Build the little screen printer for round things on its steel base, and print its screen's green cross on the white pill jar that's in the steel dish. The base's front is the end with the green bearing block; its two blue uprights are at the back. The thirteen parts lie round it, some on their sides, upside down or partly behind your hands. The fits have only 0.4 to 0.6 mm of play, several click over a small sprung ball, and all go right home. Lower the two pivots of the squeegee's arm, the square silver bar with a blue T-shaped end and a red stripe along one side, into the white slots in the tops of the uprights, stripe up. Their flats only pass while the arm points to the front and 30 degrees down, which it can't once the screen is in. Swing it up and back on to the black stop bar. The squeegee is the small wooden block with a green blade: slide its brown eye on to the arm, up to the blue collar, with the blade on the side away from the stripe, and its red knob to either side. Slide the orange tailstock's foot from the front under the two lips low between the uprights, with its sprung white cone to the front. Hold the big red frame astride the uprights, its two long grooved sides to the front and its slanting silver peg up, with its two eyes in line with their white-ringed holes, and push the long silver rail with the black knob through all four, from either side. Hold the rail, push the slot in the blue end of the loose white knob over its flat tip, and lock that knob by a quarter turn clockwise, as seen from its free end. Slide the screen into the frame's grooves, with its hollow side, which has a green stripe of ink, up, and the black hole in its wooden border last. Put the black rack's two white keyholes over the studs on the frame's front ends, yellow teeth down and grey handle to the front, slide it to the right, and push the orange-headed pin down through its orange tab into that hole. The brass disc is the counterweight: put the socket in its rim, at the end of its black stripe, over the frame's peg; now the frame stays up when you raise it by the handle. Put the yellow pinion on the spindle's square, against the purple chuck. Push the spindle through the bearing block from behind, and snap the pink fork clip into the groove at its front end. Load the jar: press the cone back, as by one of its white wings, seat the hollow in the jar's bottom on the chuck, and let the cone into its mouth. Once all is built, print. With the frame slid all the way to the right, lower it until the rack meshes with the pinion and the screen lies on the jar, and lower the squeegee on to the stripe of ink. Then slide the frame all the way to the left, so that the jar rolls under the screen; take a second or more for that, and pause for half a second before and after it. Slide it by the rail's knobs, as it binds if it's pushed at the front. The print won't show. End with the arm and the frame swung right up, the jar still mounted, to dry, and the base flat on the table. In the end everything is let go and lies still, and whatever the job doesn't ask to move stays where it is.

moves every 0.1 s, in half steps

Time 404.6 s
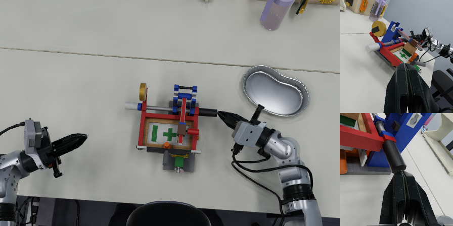C573 R528711316420524555539451578000e568695246 L455694297591502542537450422000e421682235

R510498496
R510498497
R514496501
R520496503
R518496505
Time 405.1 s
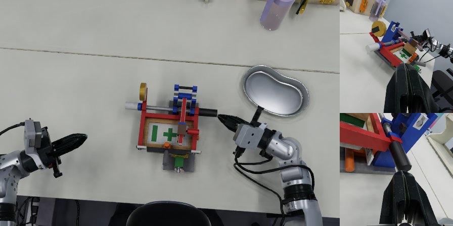C573 R528711314418524551535451580000e568695246 L455694297591502542537450422000e421682235

R518496507500506500500
R516496507500508500500
R516496509500508500500
R516496509500508500500
R518500509498508500500
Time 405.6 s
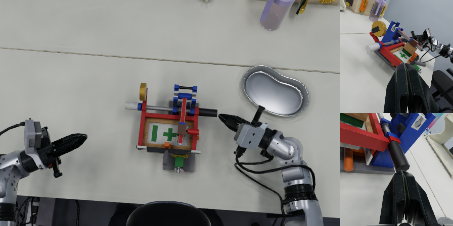C573 R529711315418524552536451579000e568695246 L455694297591502542537450422000e421682235

R514500507498506502500
R510500503
R506498502
hold
hold
